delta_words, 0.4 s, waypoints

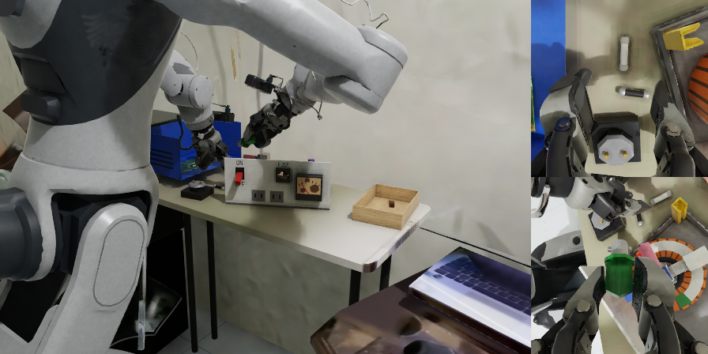R -38 285 1138, -66 67 35, 70 38 61, 25. L -132 384 1227, 22 89 40, 88 0 -48, 50. Camera 445, 0 32 95, 100 0 0

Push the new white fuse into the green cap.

R right 0 close 25 L right 9 down 49 away 15 tipaway 2 cw 3 tipleft 3 close 22
